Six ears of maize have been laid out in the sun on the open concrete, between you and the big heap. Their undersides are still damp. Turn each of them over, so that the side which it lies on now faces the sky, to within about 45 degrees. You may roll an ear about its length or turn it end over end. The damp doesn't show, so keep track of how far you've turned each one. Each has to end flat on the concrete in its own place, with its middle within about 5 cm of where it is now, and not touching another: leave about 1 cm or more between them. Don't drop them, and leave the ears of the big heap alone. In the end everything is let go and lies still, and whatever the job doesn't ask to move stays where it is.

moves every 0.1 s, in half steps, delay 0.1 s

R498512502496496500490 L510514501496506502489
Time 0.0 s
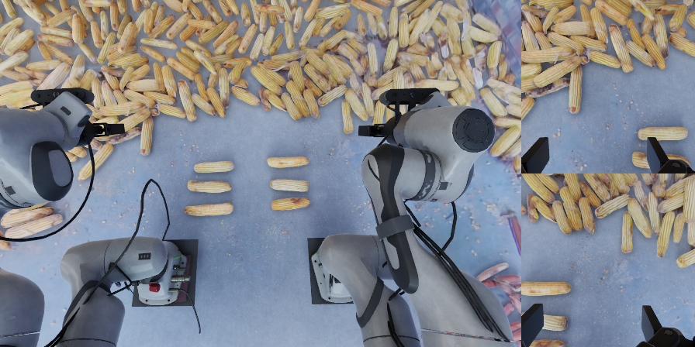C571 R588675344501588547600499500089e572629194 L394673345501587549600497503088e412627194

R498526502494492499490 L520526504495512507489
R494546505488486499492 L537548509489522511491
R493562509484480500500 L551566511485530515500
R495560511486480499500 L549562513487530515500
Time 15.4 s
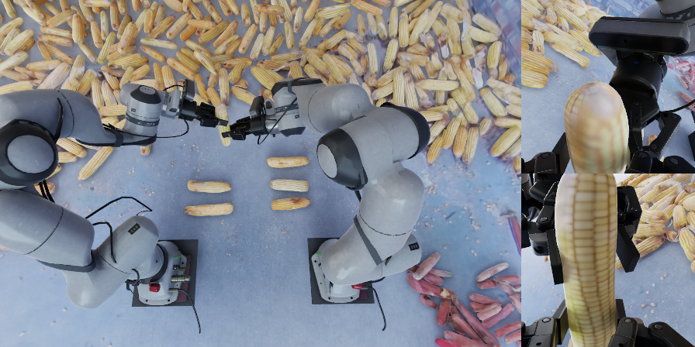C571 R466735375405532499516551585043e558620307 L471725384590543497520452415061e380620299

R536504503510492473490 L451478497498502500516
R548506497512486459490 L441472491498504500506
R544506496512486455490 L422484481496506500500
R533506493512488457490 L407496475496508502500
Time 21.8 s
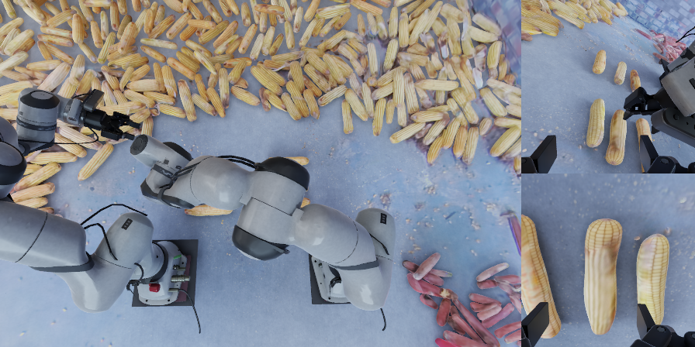C571 R436763333525597499503500600081e509638280 L387729372589543485509450414077e357630291

R512488503
R515490505
R515492507
R513492505
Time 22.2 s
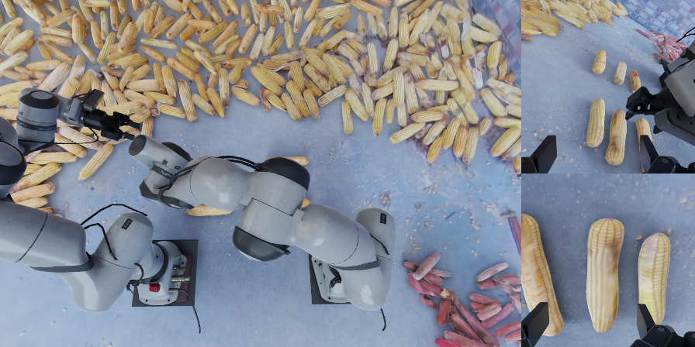C571 R437762333526597499503500600081e509638280 L387729372589543485509450414077e357630291

R509494505
R506496503
R504498504
R504500502
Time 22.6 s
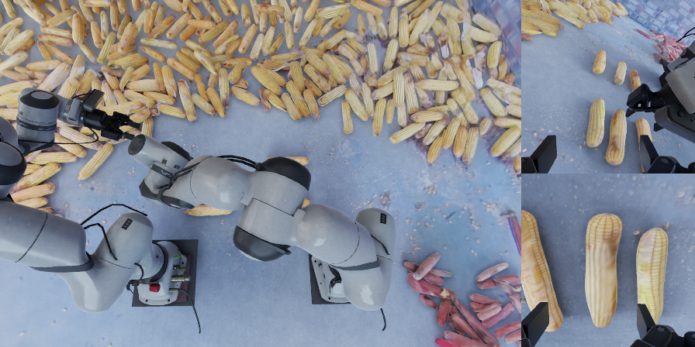C571 R438761333527596500504499600081e510637280 L387730372589543485510450414077e357630291

hold
hold
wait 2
R504532496498502502491
R504560496498502502491
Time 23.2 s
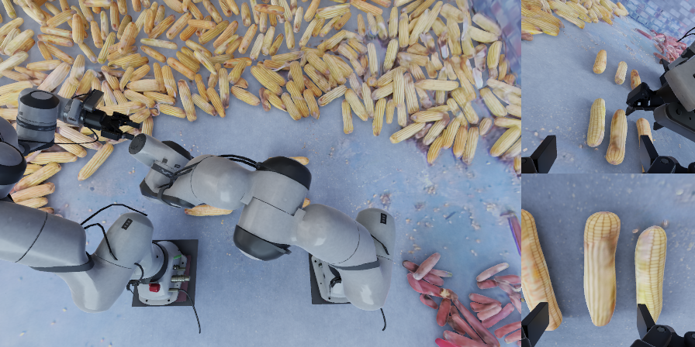C571 R438762334527596499504500600079e509638280 L387730372589543485510450414077e357630291

R504582496500500502493
R498602500
R494614503
R490604505
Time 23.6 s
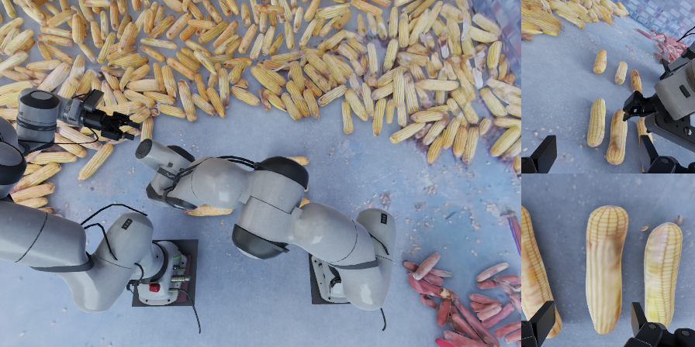C571 R441772332528596498504501600072e508641281 L387730372589543485510450414077e357630291

R487602507
R485600509
R481590512503502506500
R477580514503502506500
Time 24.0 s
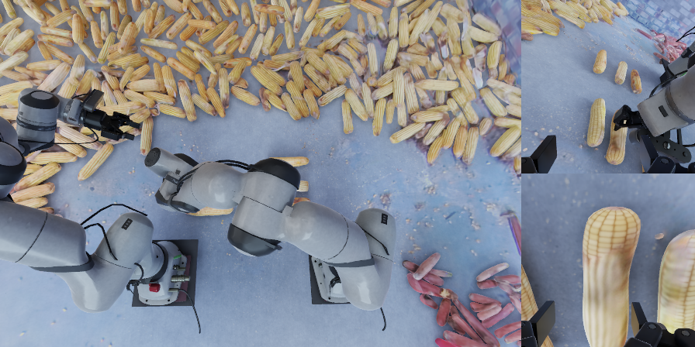C571 R443785331528596498504501600072e505647283 L387730372589543485510450414077e357630291

R473560517503502506460
R471542517501502506460
R473530513501502506460
R474526504500500504460
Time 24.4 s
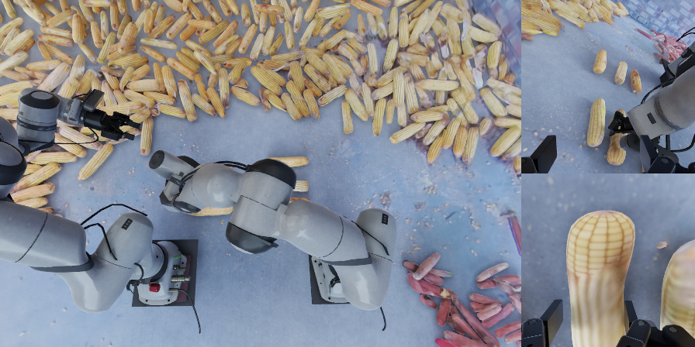C571 R443789333528596499504500600050e504650284 L387730372589543485510450414077e357630291

R476522502500500504460
R476520500500500504460
R488496505499502510460
R499472508498504518460
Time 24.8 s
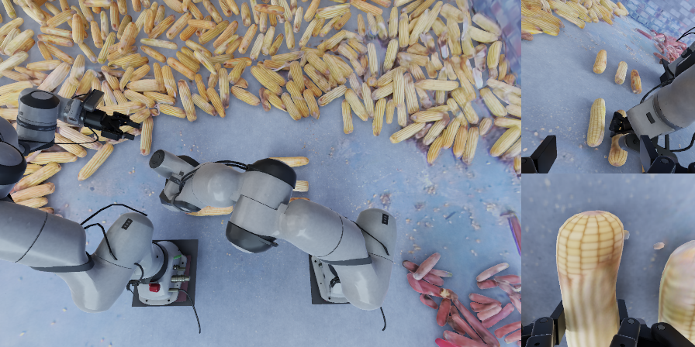C571 R443789333528596499504500600046e505649284 L387730372589543485510450414077e357630291

R507444513495508531490 L502500500
R516418517492510539490 L504500500
R523412514490510539490 L504500502
R532406521488510543490 L514500501
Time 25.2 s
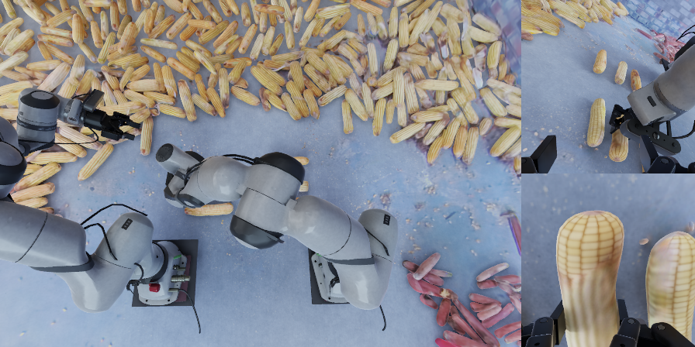C571 R443782336514599496509503600047e511641287 L387730372589543485510450414077e357630291

R536408525489510549490 L524500500
R530432519492508539490 L522498500
R537434529494508541490 L538496502
R535434533494510545490 L555494503
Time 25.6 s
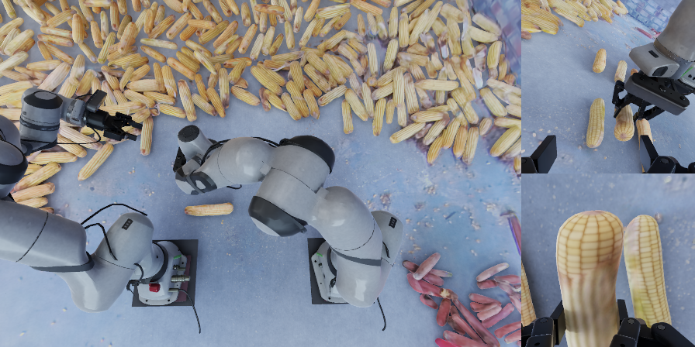C571 R448771340494599490513511598047e522629291 L389731372589543485510450414077e359629291

R525446528495508537490 L548494501
R532440539496510539490 L564494500
R533432547496512543490 L574494501
R524444540497510536490 L562494500
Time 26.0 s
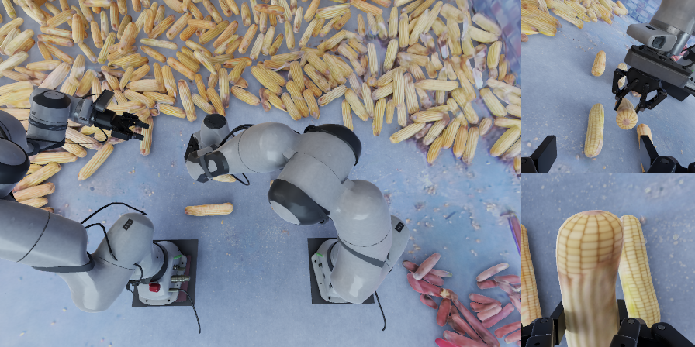C571 R451764344474596486516519597046e533623295 L398731372589543485510450414077e361627292

R533440547498510538490 L572494499
R533438551498512542490 L580494500
R524448542499510536490 L568492500
R531446549499512536490 L576492499
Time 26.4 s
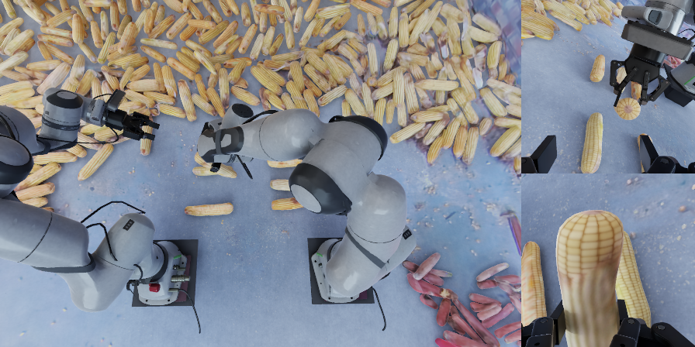C571 R456756349456588483517526595046e543619298 L408731372589543485510450414077e365624292

R531442551500512538490 L582492500
R524448542499510534490 L570492501
R526444544496510539490 L578492501
R524440546496510541490 L585492502
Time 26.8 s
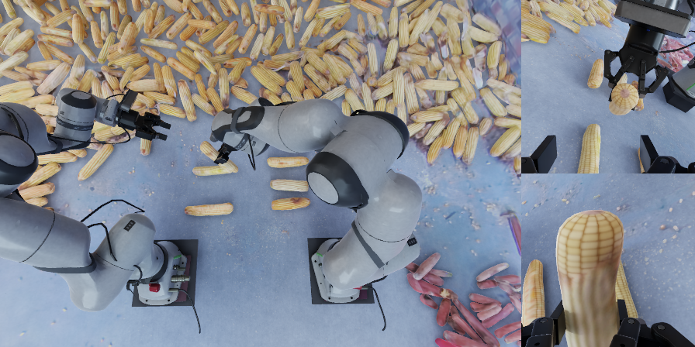C571 R460750355441579485518531593046e551617300 L419731372589543485510449414077e368622293

R520446542495510537490 L577490503
R523444548496512539490 L583490502
R521440550496512541490 L589490502
R516446545496512539490 L581490502
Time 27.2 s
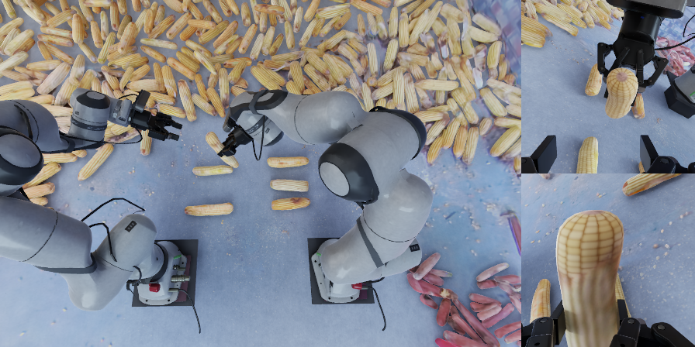C571 R464743361427567485516538591046e557616302 L431731372589543485510450414077e372620294

R519444548496512541490 L587490504
R517444553496514543490 L589490504
R515448551498512538490 L583488504
R513452553498514538490 L585488504
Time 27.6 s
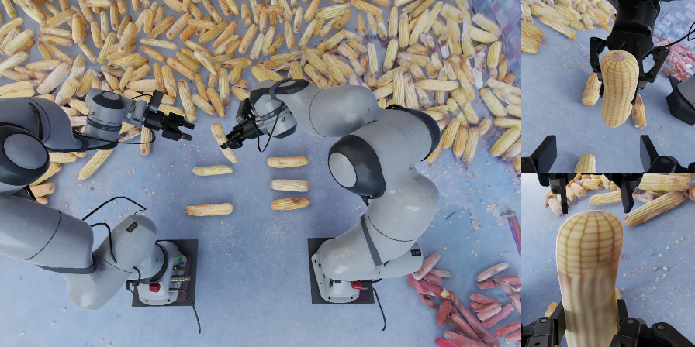C571 R467736366415552487513544589046e562616303 L443732372589543485510450414077e376619295

R509458549497512536490 L581488506
R504464548497512534490 L575488507
R504472546499512530490 L567486506
R500474546498510526490 L555486507
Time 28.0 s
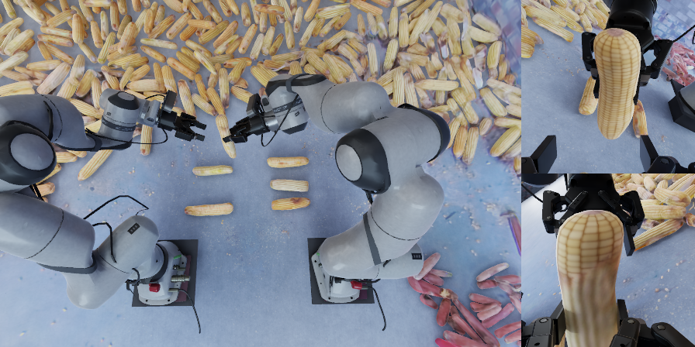C571 R469730369409539489510549587046e566617305 L454732372589544485510450414077e379619297

R498476544500510520490 L545486508
R496478543502508518490 L539484508
R494478545503508516490 L535484509
R494480543503508514490 L533484509
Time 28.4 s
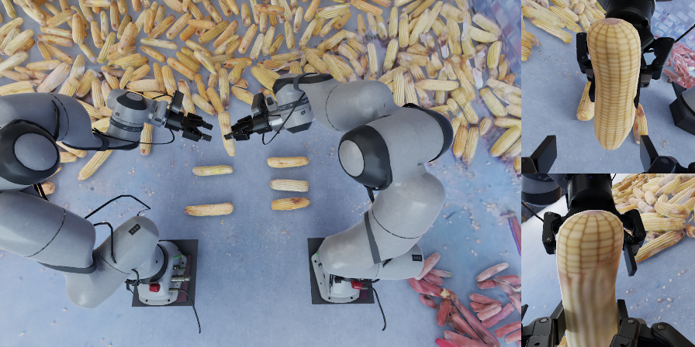C571 R470728370406533490509551586046e567617306 L459732372589544485510450414077e381618298

R494480545503508514490 L531484509
R494480545503508514490 L531484509
R496482543503506514490 L529484509
R496486541503506512490 L525484508
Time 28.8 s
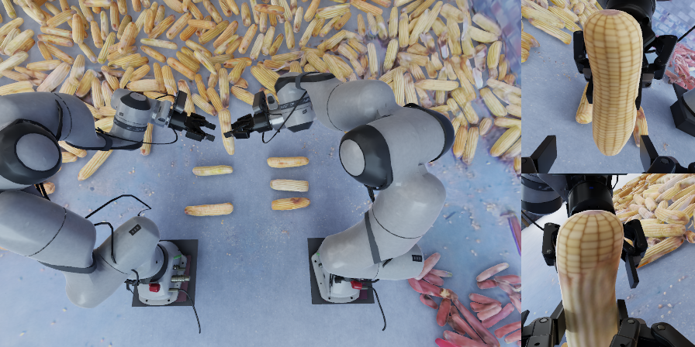C571 R470726371405531491508551585046e568617306 L462732372588544485510450414077e382618298

R496490539503506512490 L519484508
R496492539503506510490 L515484509
R493492537503506510490 L513484509
R493492537503506510490 L513484509
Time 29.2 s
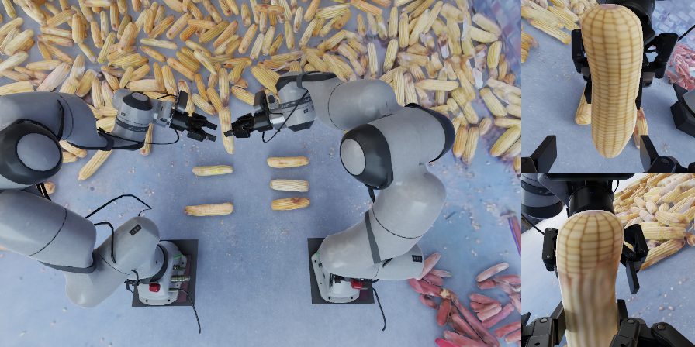C571 R470726372405529491508551585046e568618307 L463732372589544485510450414077e382618298

R495496533503506508490 L511484509
R498500522502504504490 L507488507
R499502512 L503490508
L499494506
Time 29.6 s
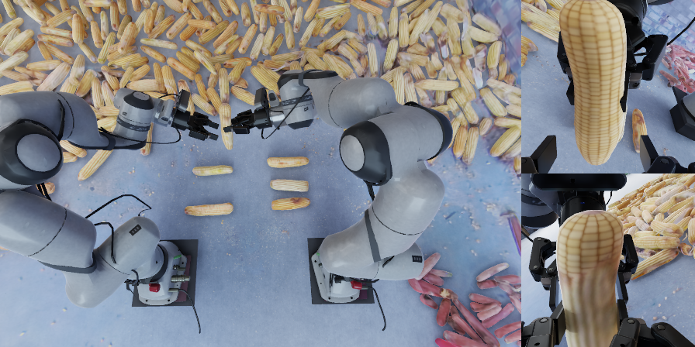C571 R470725377404526494508551586046e569619308 L464731372589543485510450414077e382618298

L496496504
R500498496
R500498496
R500498496
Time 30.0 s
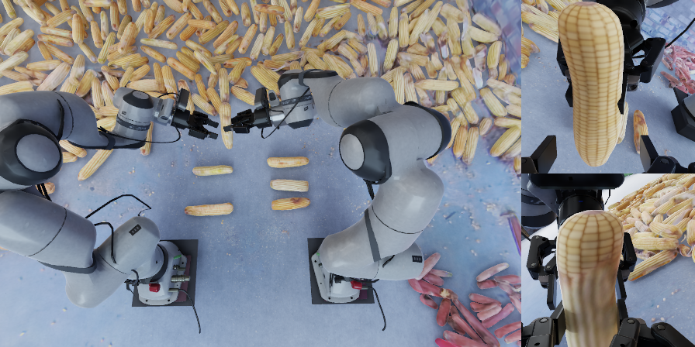C571 R469725377404526494508551586046e569620309 L464730373589543486511450414077e382618298

R500498496
R500498496
R500498496
R500498496
R502498496
R502498496 L526512494500500498500
R502498496 L549522489
R502500496 L571534485
R504500496 L581546486
R504502496 L565542490
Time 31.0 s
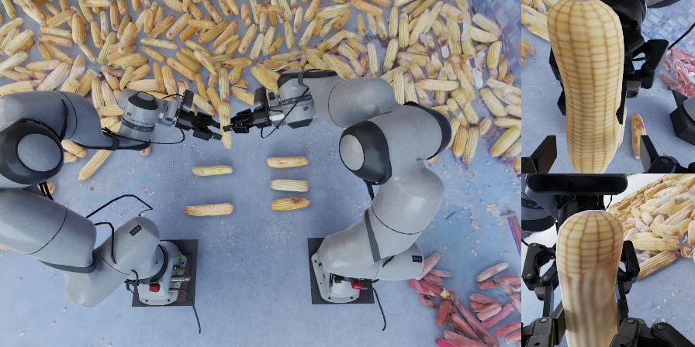C571 R469725377404526494508550586046e569619308 L471732371589542485510449414077e383619300

R504504498 L546534494
R504504498 L520522500504498498460
R504502500 L504516504506498497460
L500512504506498499460
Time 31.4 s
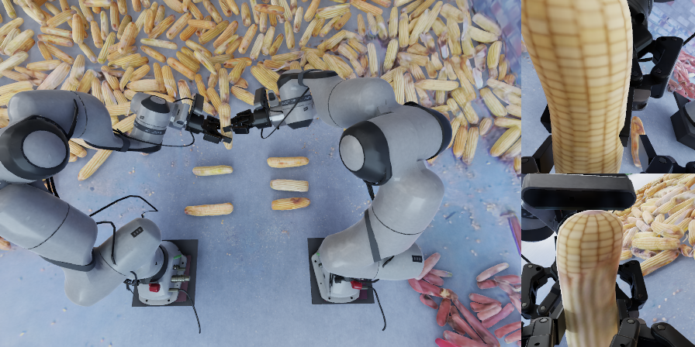C571 R469725376404527494508550586046e569619308 L476735370589542485510448415064e384621303

L500512504506500499460
R500500504 L502508500506500497460
R501502508 L504508496504502498460
R505500508500500500532 L500506496504502498460
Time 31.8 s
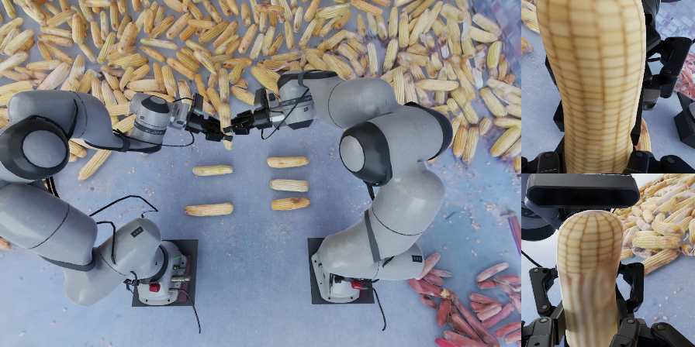C571 R469725375404527493508550586046e568619308 L476735371589543486511449415048e383621303

R511498507500500500532 L498504496504502498460
R525494508500500500532 L485502493507504505490
R535492507498500502525 L473498492507508515490
R548488501498498502515 L460502486511512531490
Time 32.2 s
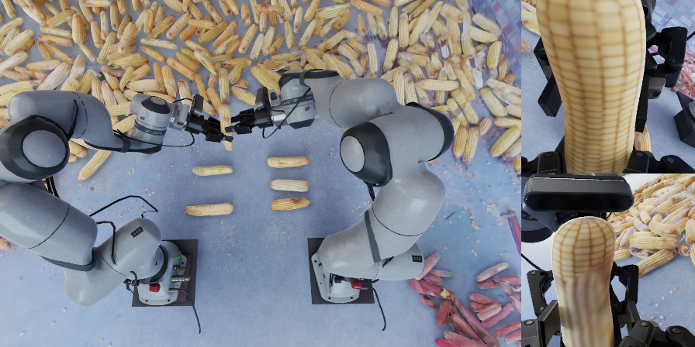C571 R472724378404527495510550586072e569618307 L476735371589543486511450414048e384620302

R558486495498496502506 L451506474512516545490
R567498482 L448518461513518557490
R567508470498494500500 L449526451512518563490
R567516460498492500500 L450538442514518567490
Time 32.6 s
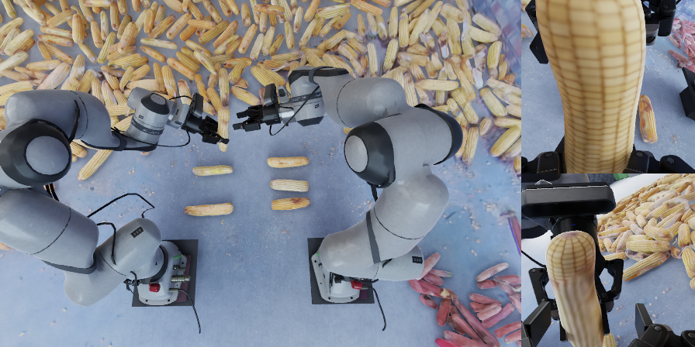C571 R481722379404527496510550586078e572617305 L470738366577562482512459410048e392614297

R564522456498492502500 L446546439514518567490
R562522456500492502500 L440556439514518567490
R560522456500490502500 L432562442514516567490
R558520458502490502500 L431566446516516565490
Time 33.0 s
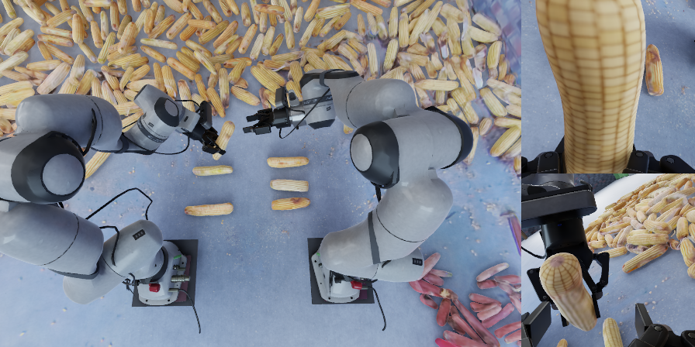C571 R489725376404526495510552585078e574616304 L465746358557580480513467406048e401609291

R556518459502490502500 L431566448516516563490
R541514466504492502500 L446546463512510547490
R539514464502492504500 L447544467512510545490
R539514464502492504500 L443548467514512547490
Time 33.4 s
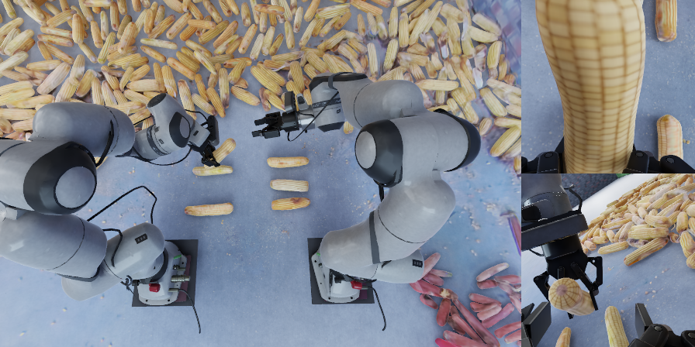C571 R496727373404526494509552585078e576616304 L458755350535592481513475404048e406608289

R531512467502492502500 L452536476514510539490
R535512469504492502500 L453540470514510541490
R537512466504490502500 L451546468516512545490
R529510469504490502500 L458534478514510537490
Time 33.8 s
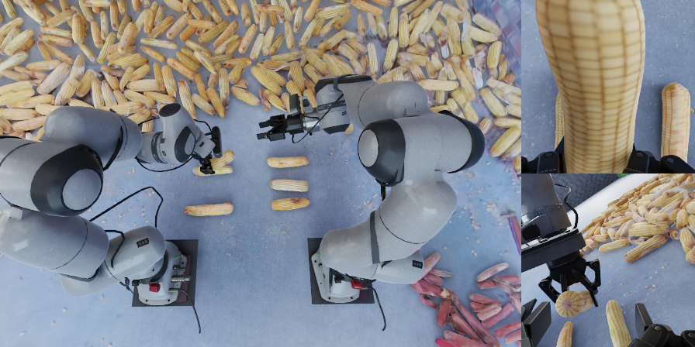C571 R500728371404526494508552585078e578616304 L451763345514598483511482402048e409608289

R531510469502492504500 L461540472514510539490
R531512469502492504500 L461546470516512543490
R533512469502492504500 L458556464519516548490
R535514469502492504500 L464562459519516548490
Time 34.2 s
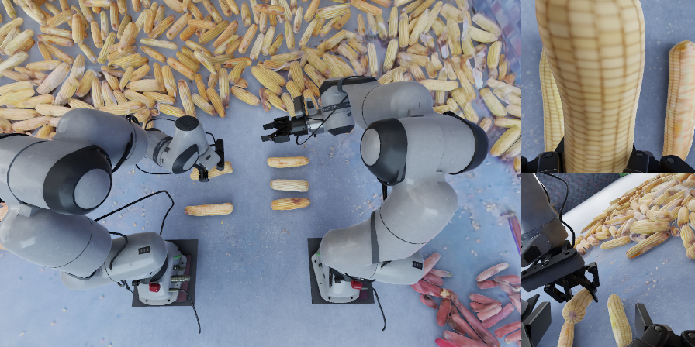C571 R504729370404526493508552585078e579616304 L443770339490599488507489401048e413609291

R531512471502492504500 L472562460517516549490
R529512471502492504500 L473560466515516549490
R523510472502492504500 L476558480514514545490
R520510474502492504500 L482556498514514539490
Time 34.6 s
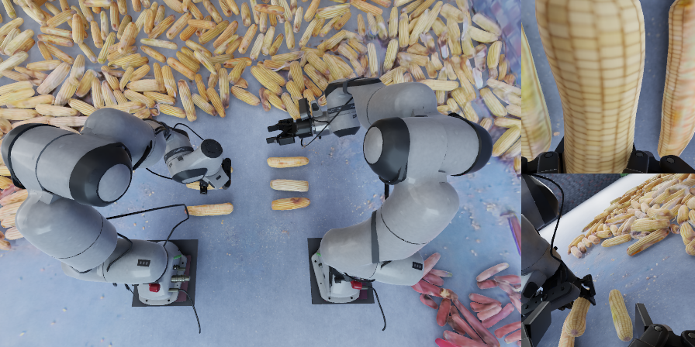C571 R509730368404526493507552585078e580616304 L439779331467594496500496400048e420613297

R514508477502492504500 L493554513511508527490
R510508477502492502500 L500554520508506517490
R508508479502492502500 L500548522505502510490
R506506479502492504500 L496542522505502506490
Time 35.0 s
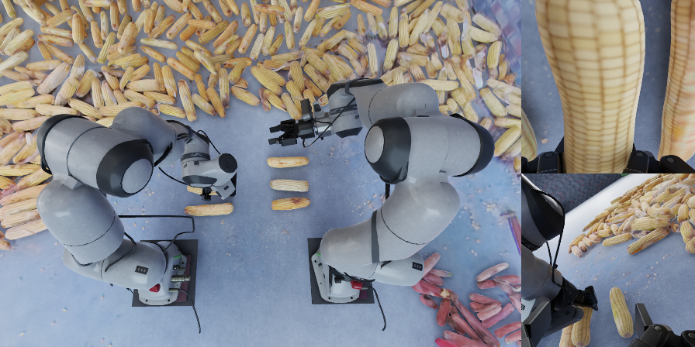C571 R510731368404526493507552585078e581616304 L440786329458591500497498400048e426618303

R506506479502492504500 L494534521505502506490
R506506481502492504500 L496530520506504503490
R505506485502494502500 L498524518506504503490
R501506492 L500518516506504503490
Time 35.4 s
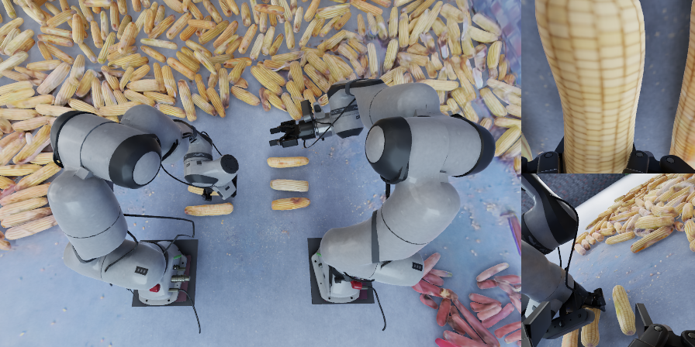C571 R511731366404525490505551586078e581616304 L439790330457590500498498400048e428622307

R498506496 L501514514504504502490
R496504498 L501512514
R496504500 L499508514504504502524
R496502502 L499504514506504501524
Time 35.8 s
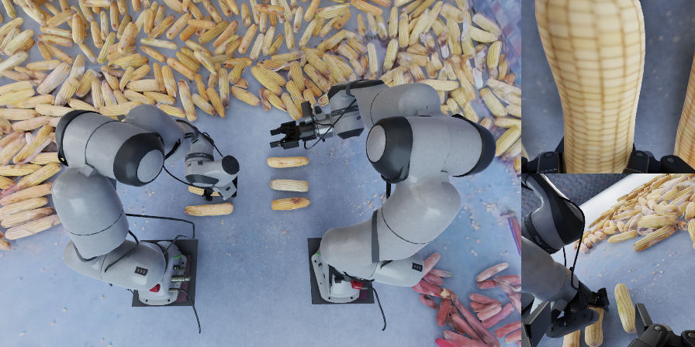C571 R511731365404525489504551586078e582616304 L439792330457590499498498400048e428623308

R498500504 L499498514506504501524
R501500506 L499496514506504501518
R501500506 L513468513504502502508
R501500506 L525442512
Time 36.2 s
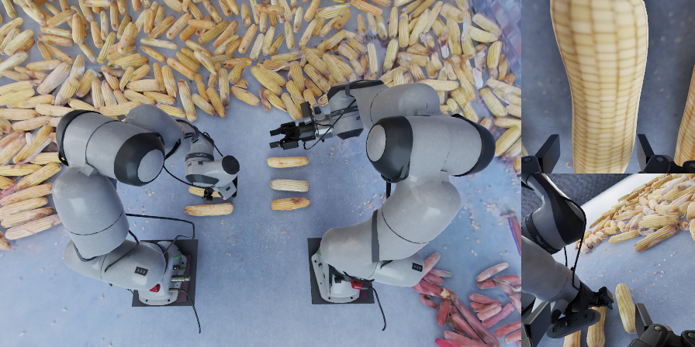C571 R511731365404525489503551586078e582616304 L439792331457590500498498400072e428622307

R501500506 L537416511
R500500504 L530396503504506504500
L518384494504506504500
L501394486502506504500
